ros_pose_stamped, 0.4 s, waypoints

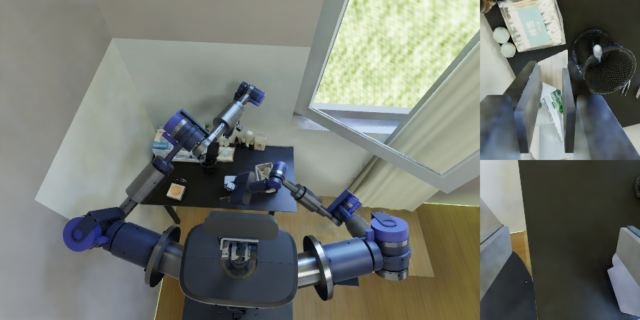R 329 96 119, 13 69 -71, 98 -19 0, 65. L 592 101 219, -6 22 -97, -97 23 11, 12. Camera -174 -6 1301, 50 3 -86, 7 -100 0
right_pose: {position: {x: 0.3295, y: 0.0961, z: 0.1192}, orientation: {x: -0.714, y: -0.587, z: -0.294, w: 0.243}}
right_gripper: {position: 0.0648}
left_pose: {position: {x: 0.5922, y: 0.1010, z: 0.2189}, orientation: {x: -0.610, y: 0.784, z: 0.104, w: 0.043}}
left_gripper: {position: 0.0121}

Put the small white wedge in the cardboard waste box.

right_pose: {position: {x: 0.3759, y: -0.0555, z: 0.1443}, orientation: {x: -0.735, y: -0.575, z: -0.282, w: 0.222}}
right_gripper: {position: 0.0653}
left_pose: {position: {x: 0.5238, y: -0.0153, z: 0.2245}, orientation: {x: -0.714, y: 0.691, z: 0.065, w: -0.091}}
left_gripper: {position: 0.0075}
